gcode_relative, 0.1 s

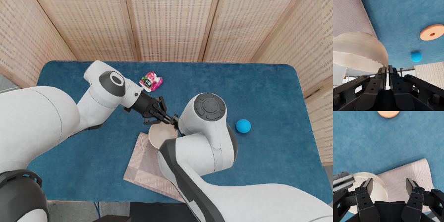R 437 -57 176, 7 8 -99, -59 -80 -11, 59. L 491 12 170, -27 -77 -57, 93 -36 5, 4. Camera 249 -6 873, 37 3 -93, 8 -100 0

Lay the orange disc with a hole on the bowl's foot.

T1 G91 G1 X19.6 Y-11.5 Z-18.1 A-0.5 B0.5 C-0.1 S85.0
T2 G91 G1 X0.7 Y-1.5 Z-2.5 A-2.4 B-8.8 C-2.9 S0.0
